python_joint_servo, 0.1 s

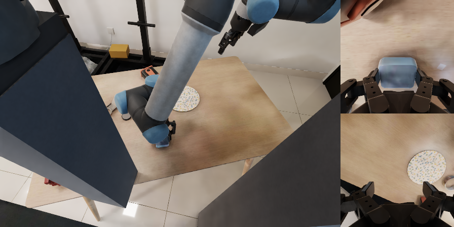R joints -183 -18 101 -179 -80 121, 589 -102 293, 12 18 -98, -83 55 0, 85. L joints -224 24 96 -200 -108 -63, 229 115 21, -32 -12 -94, 36 -93 0, 59. Camera -120 -1 716, 58 13 -80, 21 -98 0
right.servo_j([-3.195, -0.310, 1.755, -3.124, -1.391, 2.112])
right.gripper.move(0.085)
left.servo_j([-3.906, 0.417, 1.669, -3.497, -1.883, -1.105])
left.gripper.move(0.059)

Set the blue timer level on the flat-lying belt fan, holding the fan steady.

left.servo_j([-3.903, 0.409, 1.678, -3.504, -1.886, -1.101])
left.gripper.move(0.019)
